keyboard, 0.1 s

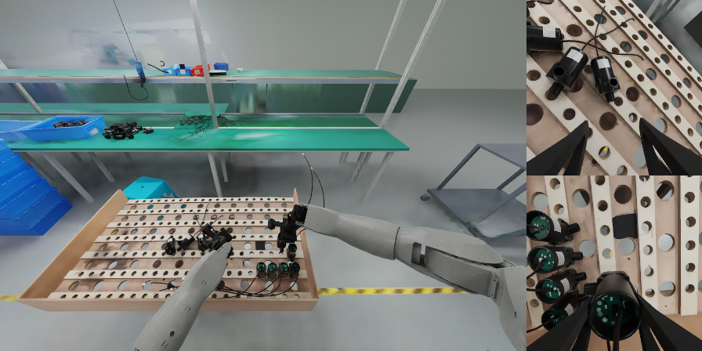R 97 767 444, -31 95 4, 8 -1 100, 44. L -221 790 456, -30 71 64, 67 -33 67, 57. Base. Camera 927, 0 64 77, 100 0 0

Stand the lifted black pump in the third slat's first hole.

R> f10 s4 k1 x11 L> a14 w8 k2 q4 l1
